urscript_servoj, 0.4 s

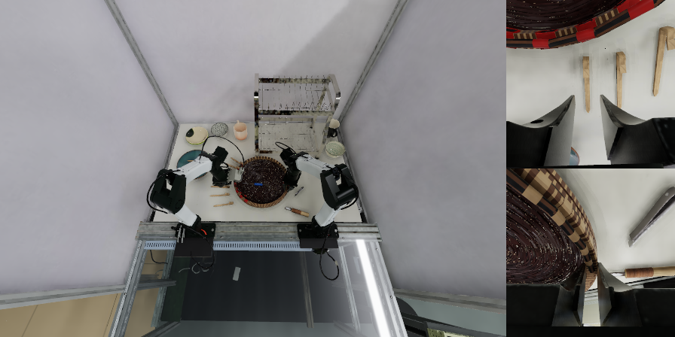R joints 25 97 59 -53 0 52, 218 -171 47, -1 0 -100, -44 -90 1, 14. L joints -23 92 57 -50 15 69, 247 190 56, -2 -27 -96, -100 5 1, 31. Camera -190 -4 979, 50 2 -87, 1 -100 -2
servoj([0.4443, 1.6923, 1.0219, -0.9167, -0.0025, 0.9066]) # right
rq_move(216) # right
servoj([-0.4063, 1.6109, 0.9889, -0.8646, 0.2557, 1.2090]) # left
rq_move(165) # left

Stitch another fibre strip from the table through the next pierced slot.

servoj([0.4477, 1.6966, 1.0127, -0.9341, 0.0210, 0.9213]) # right
rq_move(255) # right
servoj([-0.4035, 1.6772, 0.9443, -0.7712, 0.2527, 1.2148]) # left
rq_move(164) # left
